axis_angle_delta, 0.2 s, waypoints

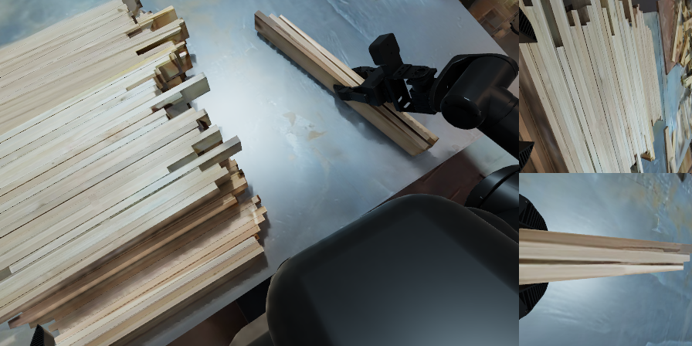R 394 -367 44, 67 18 -72, 26 -97 1, 46. L 263 425 271, 74 -35 -57, -41 -91 2, 94. Camera 161 44 787, 19 -12 -97, -54 -84 0

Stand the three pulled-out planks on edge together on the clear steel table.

right position: 0.0 0.0 -0.6; rotation: 0.64 0.58 -0.51 0.1; gripper: 3.3
